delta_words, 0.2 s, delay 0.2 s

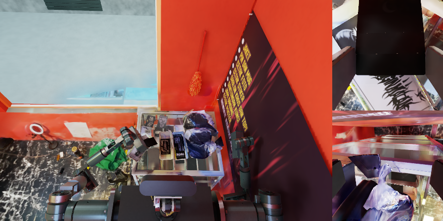R 445 1166 525, 0 95 31, -2 31 -95, 80. L -115 1200 555, 30 94 16, 50 -2 -86, 62. Camera 1291, 2 82 57, 100 -3 0

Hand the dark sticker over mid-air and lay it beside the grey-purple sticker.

R down 2 near 1 L right 16 up 4 away 1 tipaway 1 cw 16 tipright 2 close 4
